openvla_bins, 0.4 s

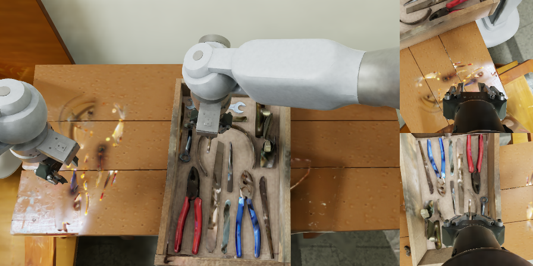R 26 10 902, 1 40 92, -99 -12 6, 6. L -293 91 837, 0 40 92, -42 83 -36, 40. Camera 943, 0 -40 -92

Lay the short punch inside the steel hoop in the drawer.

128 140 154 128 126 124 0 128 128 128 128 128 128 101
